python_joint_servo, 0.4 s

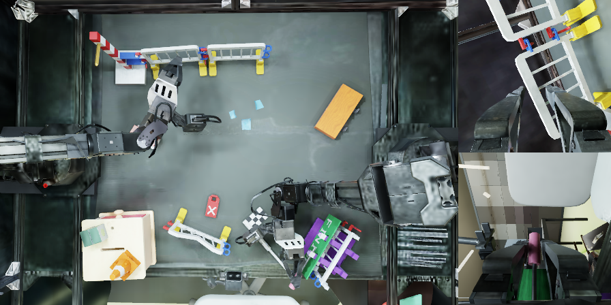R joints 11 33 30 97 86 -63, -289 -147 105, -100 -7 0, 0 -1 -100, 13. L joints 8 1 44 90 53 -28, 229 134 138, 85 -31 -43, -32 34 -88, 22. Camera 8 -8 853, 2 3 -100, 0 -100 -3
right.servo_j([0.200, 0.568, 0.525, 1.701, 1.507, -1.100])
right.gripper.move(0.013)
left.servo_j([0.135, 0.025, 0.763, 1.575, 0.916, -0.489])
left.gripper.move(0.022)

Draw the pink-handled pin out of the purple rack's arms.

right.servo_j([0.273, 0.609, 0.422, 1.763, 1.460, -1.048])
right.gripper.move(0.000)
